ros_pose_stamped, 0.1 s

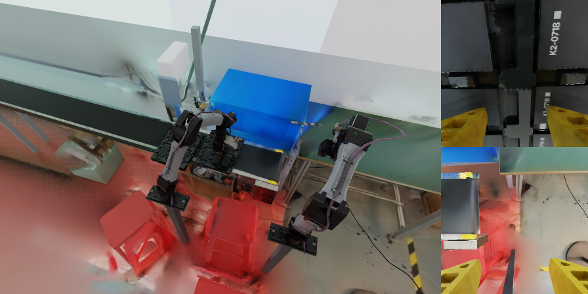R 272 -353 307, 45 1 -90, 1 -100 -1, 58. L 378 155 27, 0 1 -100, -100 4 0, 52. Camera -375 -95 1023, 59 20 -78, 32 -95 0
right_pose: {position: {x: 0.2716, y: -0.3526, z: 0.3072}, orientation: {x: -0.973, y: -0.001, z: -0.229, w: 0.006}}
right_gripper: {position: 0.0578}
left_pose: {position: {x: 0.3778, y: 0.1552, z: 0.0270}, orientation: {x: -0.693, y: 0.721, z: 0.002, w: 0.004}}
left_gripper: {position: 0.0523}

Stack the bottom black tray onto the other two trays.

right_pose: {position: {x: 0.2717, y: -0.3527, z: 0.3073}, orientation: {x: -0.974, y: -0.001, z: -0.229, w: 0.006}}
right_gripper: {position: 0.0581}
left_pose: {position: {x: 0.3768, y: 0.1552, z: 0.0203}, orientation: {x: -0.693, y: 0.720, z: 0.009, w: 0.000}}
left_gripper: {position: 0.0517}
